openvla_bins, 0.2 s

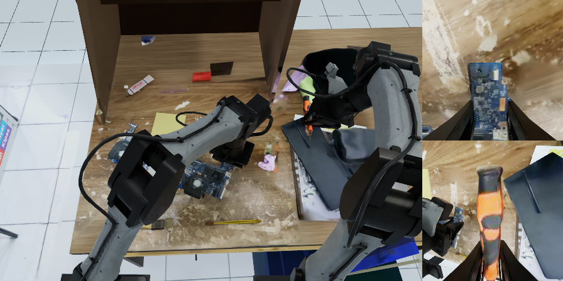R 244 -48 729, -41 28 87, 91 23 36, 18. L 52 57 824, -2 45 90, 93 34 -15, 36. Camera 787, 1 -48 -88

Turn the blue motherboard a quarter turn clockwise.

128 128 128 128 128 128 0 125 139 122 128 147 163 0
